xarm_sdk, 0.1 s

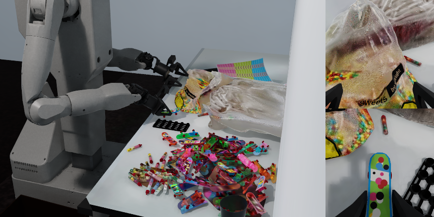R 426 65 40, 64 49 -59, 56 -82 -7, 31. L 448 243 146, 93 -1 -36, -13 -95 -29, 89. Camera 975 -1714 903, -28 87 -41, 95 31 0
right.set_servo_cartesian([425.9, 65.3, 40.3, -173.0, -53.3, 28.6])
right.set_gripper_position(295)
left.set_servo_cartesian([447.6, 243.3, 146.2, -140.8, -62.3, -43.5])
left.set_gripper_position(840)

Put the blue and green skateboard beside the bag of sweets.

right.set_servo_cartesian([421.2, 100.4, 46.0, -175.0, -51.5, 26.8])
right.set_gripper_position(189)
